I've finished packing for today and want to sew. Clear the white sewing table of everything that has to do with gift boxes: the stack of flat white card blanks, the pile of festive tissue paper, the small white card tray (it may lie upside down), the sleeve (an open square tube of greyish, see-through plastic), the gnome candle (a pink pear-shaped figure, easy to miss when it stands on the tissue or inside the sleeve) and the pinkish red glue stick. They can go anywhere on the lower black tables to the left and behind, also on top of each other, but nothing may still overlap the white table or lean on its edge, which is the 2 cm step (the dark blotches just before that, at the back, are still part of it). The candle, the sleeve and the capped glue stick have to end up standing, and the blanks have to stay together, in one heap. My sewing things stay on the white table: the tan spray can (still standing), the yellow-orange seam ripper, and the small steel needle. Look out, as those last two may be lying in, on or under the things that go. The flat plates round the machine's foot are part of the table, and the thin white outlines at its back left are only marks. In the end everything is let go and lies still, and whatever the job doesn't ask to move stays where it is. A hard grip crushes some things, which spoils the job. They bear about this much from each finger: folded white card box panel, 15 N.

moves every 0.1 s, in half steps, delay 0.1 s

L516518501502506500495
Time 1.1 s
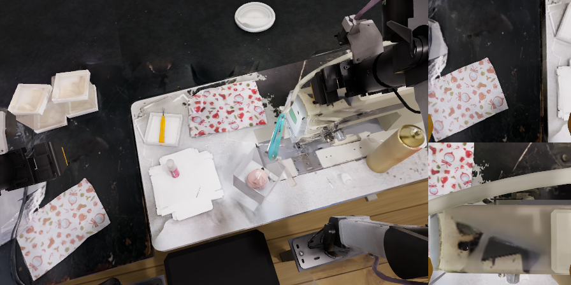C565 R558622337488588546597500524094 L406622297489589545597499525094

L532534502504512500495
L566564500508522500488
L592580497512530501490
L612596493514534499484
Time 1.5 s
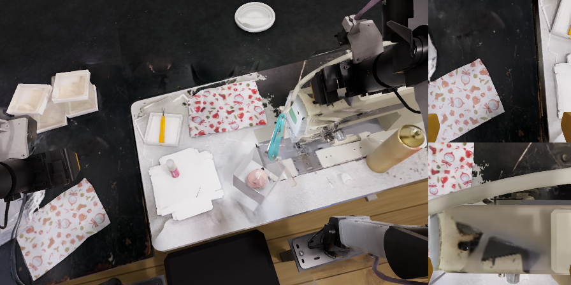C565 R558622337488588546597500524094 L414632298493588548599500514080

L614604493512534497489
L612610493512534497486
L610612493510532497491
L606610494510530497500
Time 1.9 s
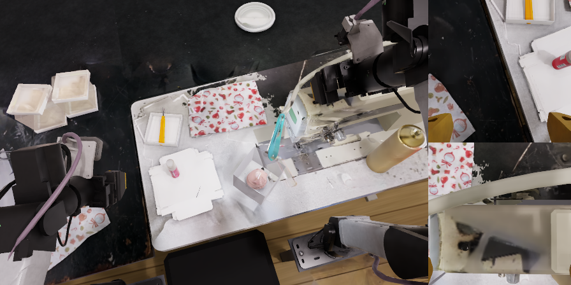C565 R558622337488588546597500524094 L437654298509583556599499486061

L600608494510528497500
L582592493508522500500
L566576492506518500500
L542548497504510500500
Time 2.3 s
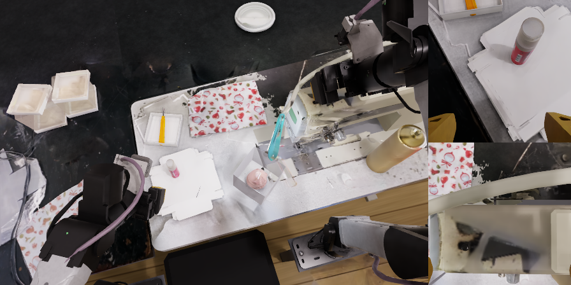C565 R558622337488588546597500524094 L451668298518580558595500470061

L526534498502504500500
L510518499
L504508500
hold
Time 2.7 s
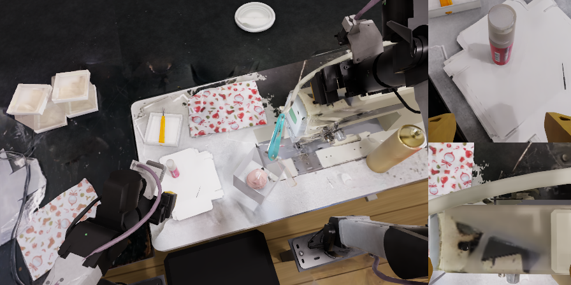C565 R558622337488588546597500524094 L454672298520579557595500467061

hold
hold
hold
hold
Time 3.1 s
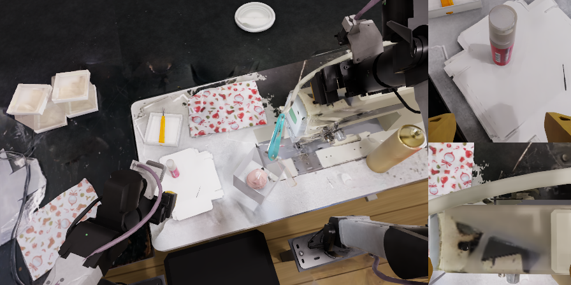C565 R558622337488588546597500524094 L455672298520579558595500468061

hold
hold
hold
L505514516504500500500
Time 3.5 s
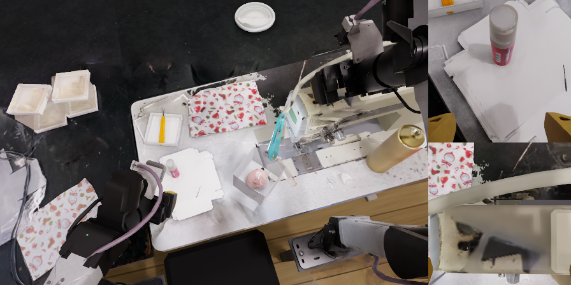C565 R558622337488588546597500524094 L454672298519579558595500469061

L512526533506502498500
L519546551506502498500
L524558561506502498500
L521550555
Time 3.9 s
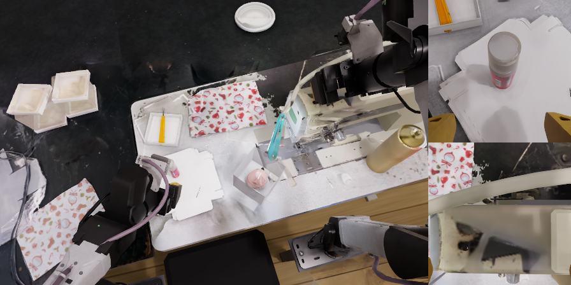C565 R558622337488588546597500524094 L458679309521574564595500468061

L517540543
L514520535
L516502537
L516484539506502498500
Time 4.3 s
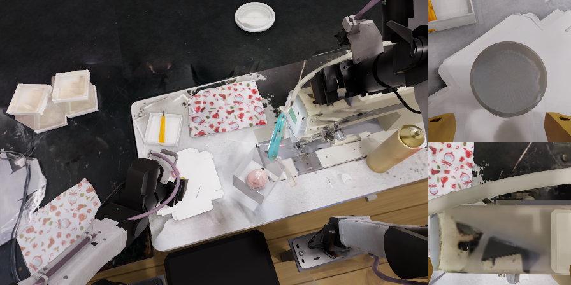C565 R558622337488588546597500524094 L459686311520577561595500468061

L516478539508502498500
L514476533508500498495
L512476527506500498495
L509476523506500498493
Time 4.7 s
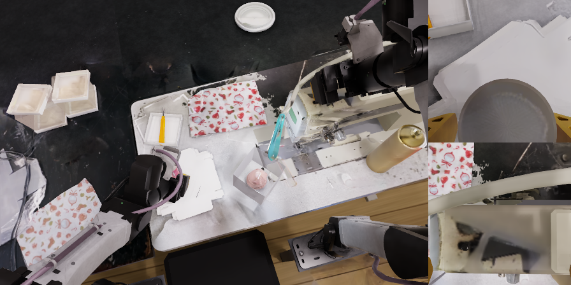C565 R558622337488588546597500524094 L460687314520577561595500468057

L507476522506500498493
L507478520506500498493
L507478520506500498493
L505482516504500498493
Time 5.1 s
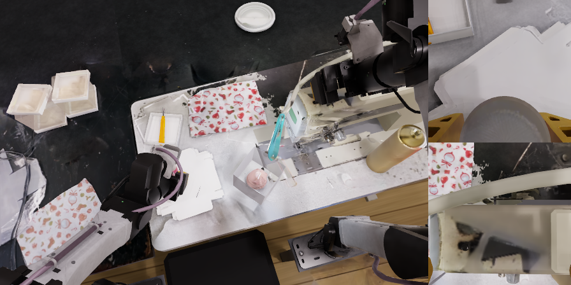C565 R558622337488588546597500524094 L461685315521575562595500468046

L502490508502500498493
L500496504500500500493
L500500500500502500493
L500500500500502500493
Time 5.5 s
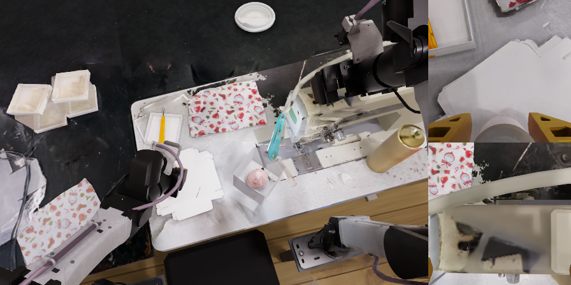C565 R558622337488588546597500524094 L461683317521574563595500468036

L500502498500502500493
L502502498500502500493
L500502498500502500493
L500502498500500500493
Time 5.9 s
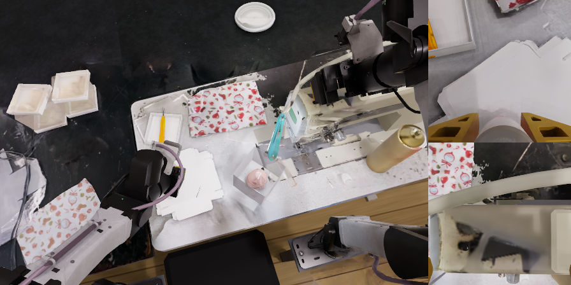C565 R558622337488588546597500524094 L461683317521574563595500468025

L500502498500500500493
L500502498500500500493
L500502498500500500495
L500476504500500500495
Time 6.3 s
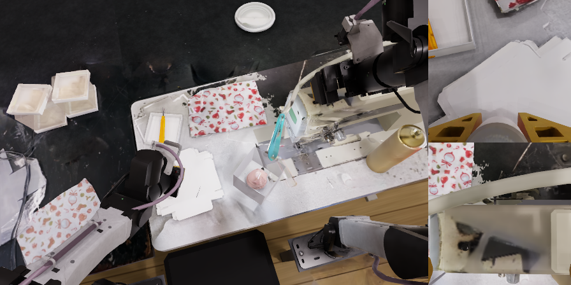C565 R558622337488588546597500524094 L461683317521574563595500468024

L500452508500500500506
L499430542502498500500
L499408580508494498500
L492422627510488497500
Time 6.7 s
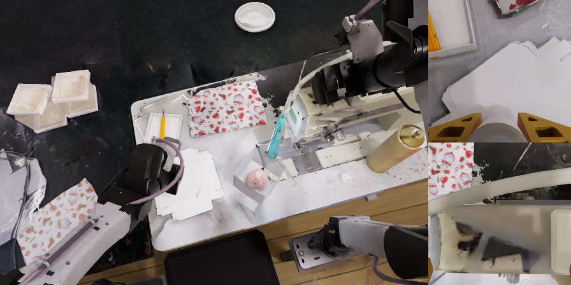C565 R558622337488588546597500524094 L462676321520576562595500469024

L483460645504484498500
L477488652498482500500
L475492654498480500500
L477488658502482500500
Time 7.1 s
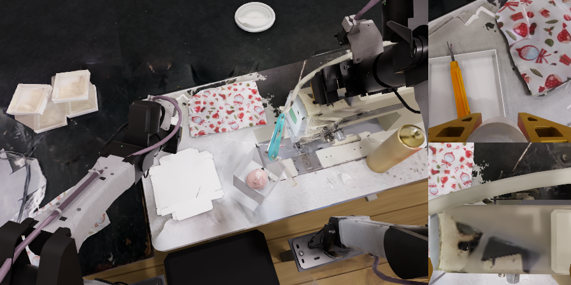C565 R558622337488588546597500524094 L460672347514576564597500477024

L475488660502482498500
L471502658502482500500
L469512658502484500500
L467526652500488500500
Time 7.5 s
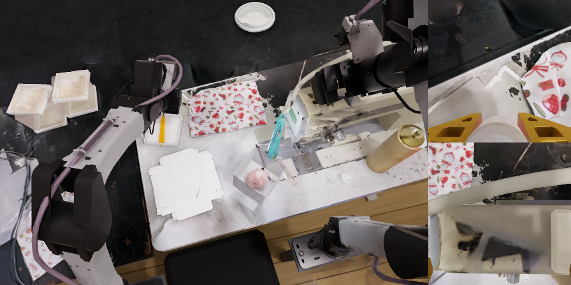C565 R558622337488588546597500524094 L458672374511575565599500484024

L467536648500492500500
L471548618502494500500
L479556587
L487556545
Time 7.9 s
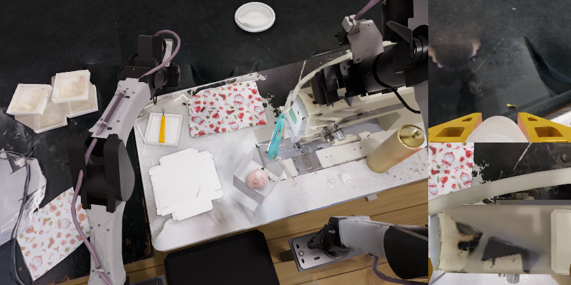C565 R558622337488588546597500524094 L454681396508575566599500488024

L491550523
L491540511
L490532509
L490538501
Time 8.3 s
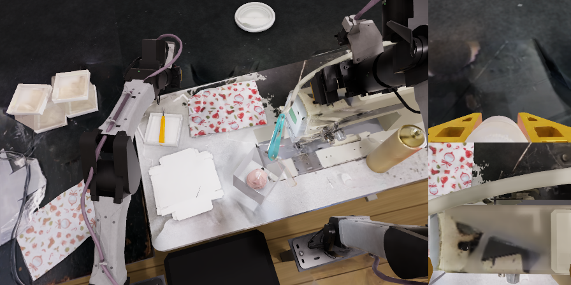C565 R558622337488588546597500524094 L454685399508573568599500488024

L488550495
L487550491492500500500
L487544491492500500500
L488536493492500500540
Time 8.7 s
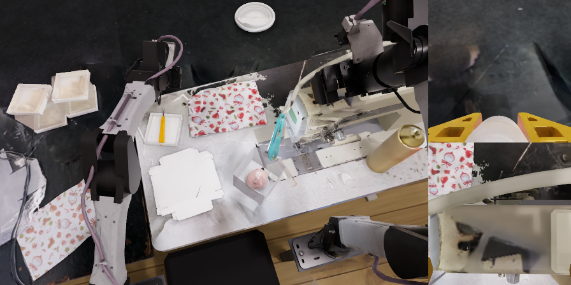C565 R558622337488588546597500524094 L454687399508573568599500488033

L488534495494500500540
L490532495494500500521
L490532495494500500500
L490530495494500500500
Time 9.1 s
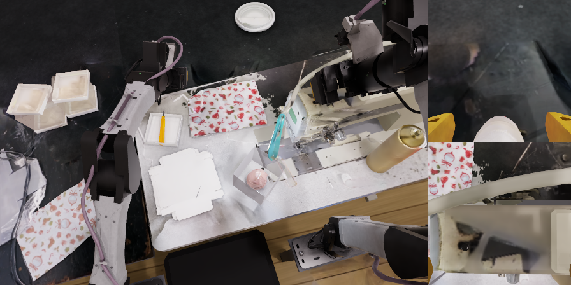C565 R558622337488588546597500524094 L453689399508574567599500488063

L494522494
L498512496
hold
hold
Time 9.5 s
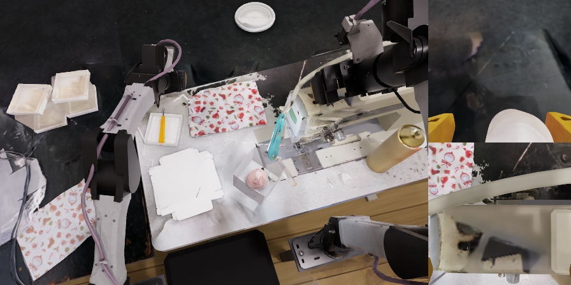C565 R558622337488588546597500524094 L453691399508575566599500488063

hold
L499484482
L498470464
L494436440
L500500500500500500500
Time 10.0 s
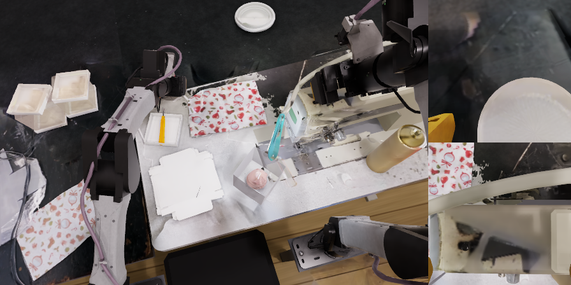C565 R558622337488588546597500524094 L452696396508576564599499488063

L500500500500500500500
L501516516
L500508502
hold
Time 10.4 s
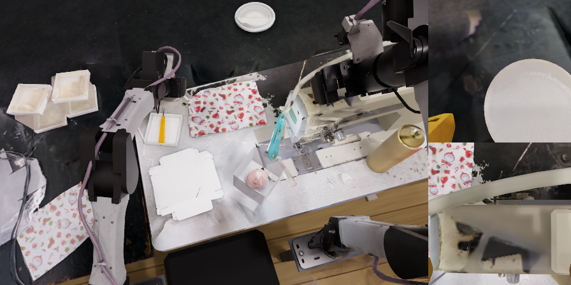C565 R558622337488588546597500524094 L452696395508576564599499488063

hold
L499476486
L496456472
L495422442
L492392426
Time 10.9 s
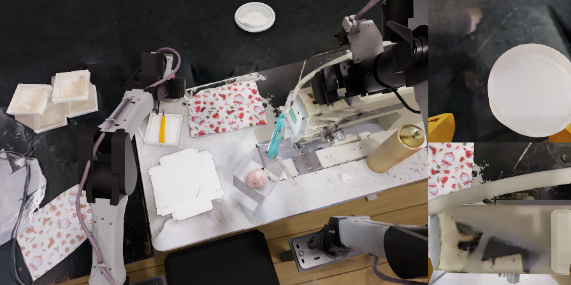C565 R558622337488588546597500524094 L451694392508577563599499489063

L493394418500500500495
L495398424504500500495
L495410424504498500494
L497426422504498500493
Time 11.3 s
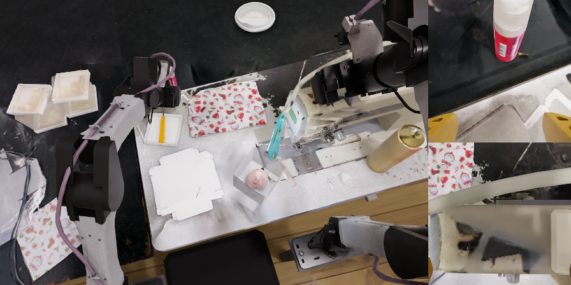C565 R558622337488588546597500524094 L450686377507580559599499489057

L499436420504498502493
L499440422504496502493
L501440452508496500493
L501440452508496500493
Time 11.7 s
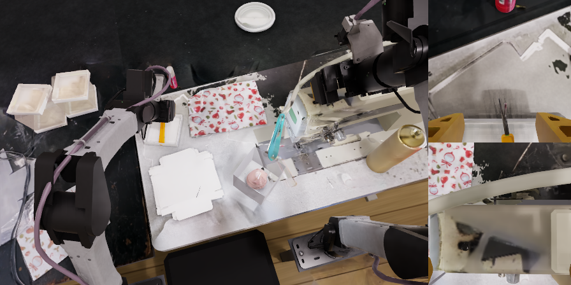C565 R558622337488588546597500524094 L448684363507583555599499489046

L502444440506496500493
L502448430504494502495
L503446450506494502500
L501450458506494502500
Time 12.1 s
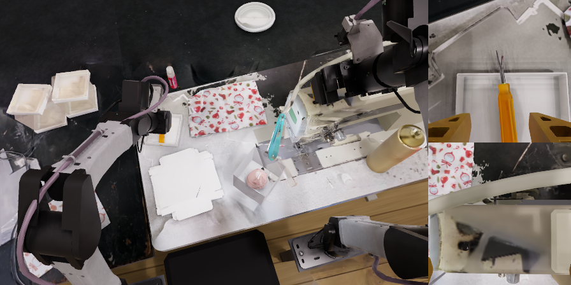C565 R558622337488588546597500524094 L448682353506584554599499489039

L499458458504494502500
L499462458
L502460466504496500500
L502460472506496500500
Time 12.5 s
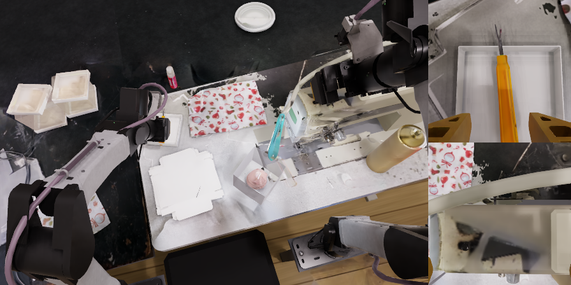C565 R558622337488588546597500524094 L447681347506585552600500490039

L503462478506496500500
L503464484506496502500
L503464486506496502500
L503464482506496502500
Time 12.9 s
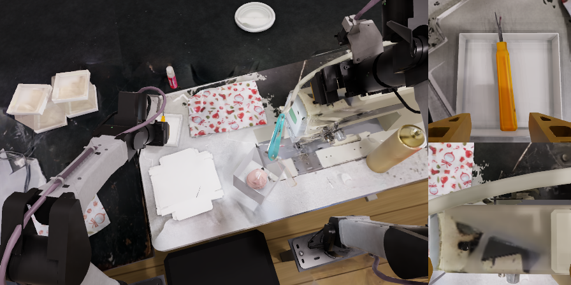C565 R558622337488588546597500524094 L447681344505585552600500490039

L503464478506496500500
L503464482506496500500
L503464488506496500500
L504466494506496502500
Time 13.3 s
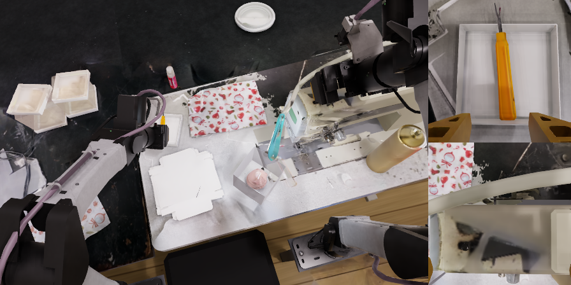C565 R558622337488588546597500524094 L447680342505585552600500491039

L504468494506496502500
L504468496506496502500
L502466496506496500500
L502470500506498500500
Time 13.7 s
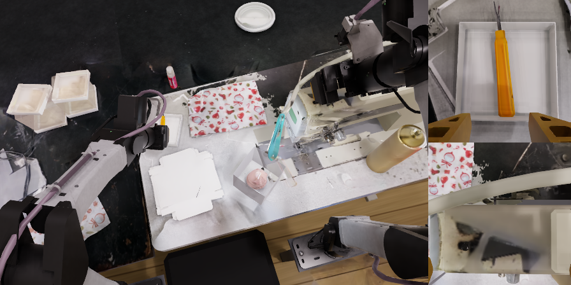C565 R558622337488588546597500524094 L447678341505585552600500491039

L500482500
L500494500
hold
hold
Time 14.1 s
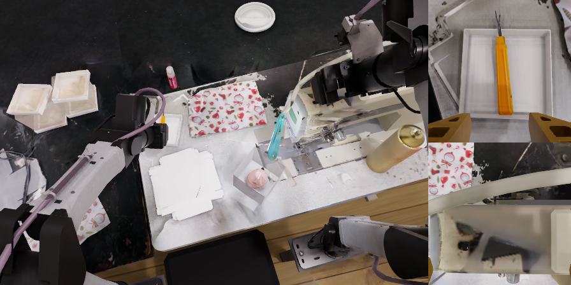C565 R558622337488588546597500524094 L447676341504584554600500492039

hold
L503514516502498500500
L506532530504494500500
L509554548506492500500
L509582554500490500500
L505588544496490500500
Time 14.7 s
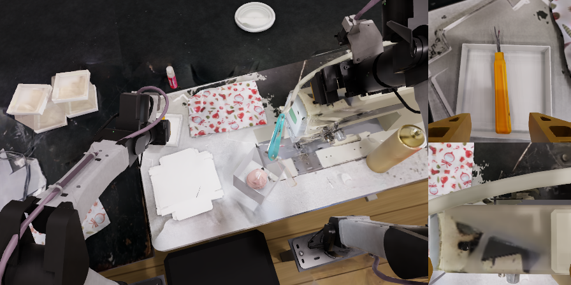C565 R558622337488588546597500524094 L448681346503582558600500495039

L502574540498492500500
L502548538
L502536532
L502522526
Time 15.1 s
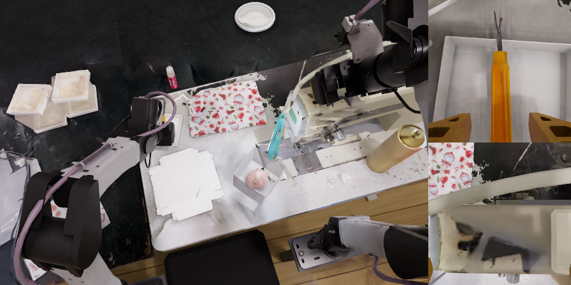C565 R558622337488588546597500524094 L449691349501583556600500498039

L501514522
L501510522
L501508522
L501510520
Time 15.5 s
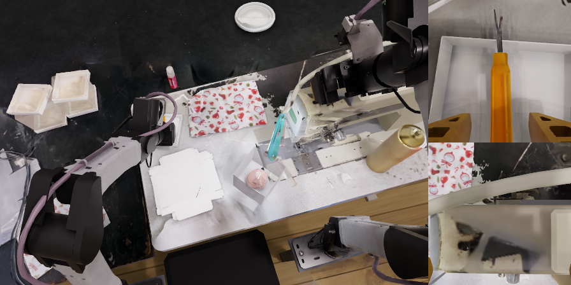C565 R558622337488588546597500524094 L449691351501582557600500498039

L501510512
L498506506
L498500504
L500498504
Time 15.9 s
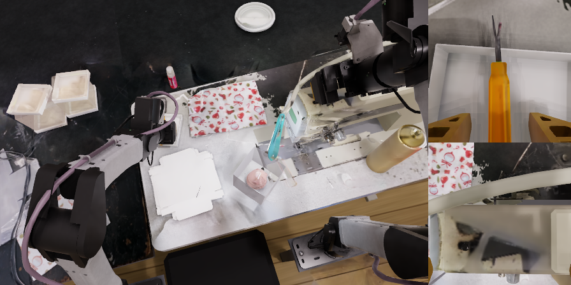C565 R558622337488588546597500524094 L449693352501582557600500498039

hold
hold
hold
L498502500500500500495
L500502500500500500495
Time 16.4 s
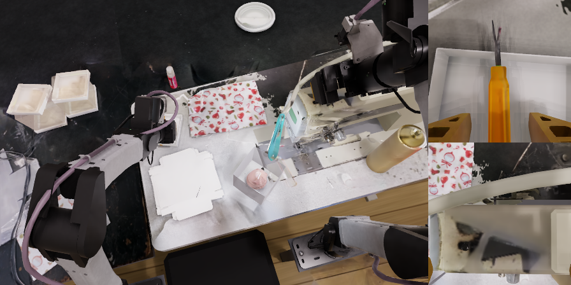C565 R558622337488588546597500524094 L449692352501582557600500498036

L500502498500500500493
L500502498500500500493
L500502498500500500493
L500502498498500500493
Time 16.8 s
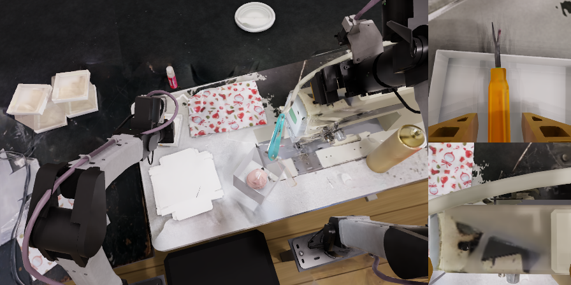C565 R558622337488588546597500524094 L449692352501582557600500498026

L500502496498500500493
L500502498498500500493
L500502498498500500493
L500502498498500500493
